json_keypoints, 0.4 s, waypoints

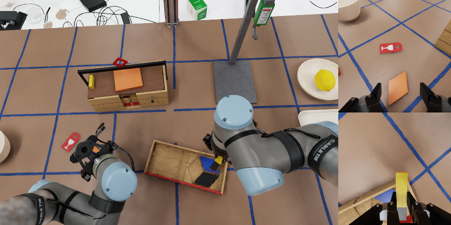R 339 -153 76, -8 -8 -99, -65 -75 11, 22. L 362 276 59, 40 50 -77, 78 -63 0, 72. Camera 177 -12 798, 42 4 -91, -2 -100 -5
{"right": {"points": [348.5, -142.7, 195.4, 352.6, -137.0, 73.8, 325.6, -168.2, 78.5]}, "left": {"points": [314.0, 215.9, 150.9, 397.7, 247.0, 58.7, 326.6, 304.7, 59.0]}}

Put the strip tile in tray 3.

{"right": {"points": [340.2, -38.6, 196.5, 332.6, -46.5, 76.6, 325.3, -64.8, 79.9]}, "left": {"points": [314.1, 216.1, 150.9, 398.1, 247.2, 58.7, 326.7, 305.1, 59.0]}}
